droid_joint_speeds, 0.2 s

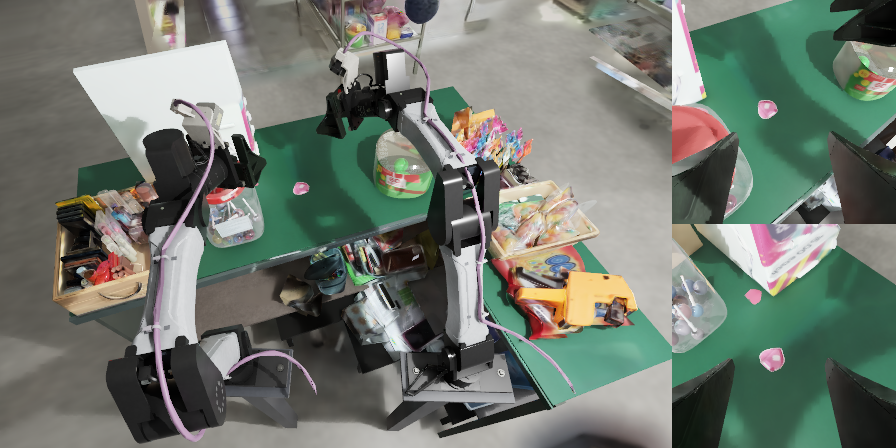R joints 18 126 120 -25 -47 -17, 514 58 238, 33 87 -35, 91 -40 -12, 68. L joints 13 59 52 -10 33 -4, 343 212 285, 91 -35 -25, -30 -93 22, 67. Camera -169 15 834, 55 2 -84, 2 -100 -1

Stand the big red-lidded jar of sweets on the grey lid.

[0.13, 0.07, -0.03, 0.23, -0.23, -0.04, 0.22, 0.69, -0.32, -0.20, -0.16, 0.62, 0.25, 0.21]
